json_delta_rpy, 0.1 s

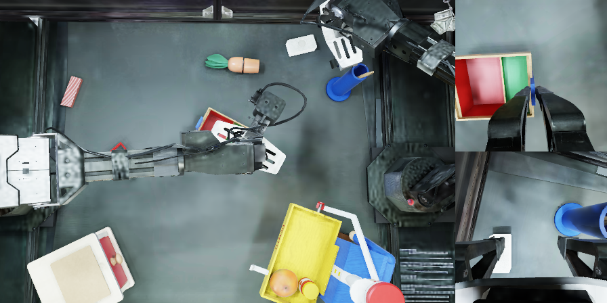R 312 -266 99, 6 -25 -97, -97 -25 1, 63. L 89 -64 91, 24 -12 -96, -47 -89 -1, 5. Camera -7 3 835, 11 -4 -99, -1 -100 4

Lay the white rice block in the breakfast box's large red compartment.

{"left": {"position": {"x": -0.4, "y": 1.1, "z": -2.6}, "grip": 0.00}}
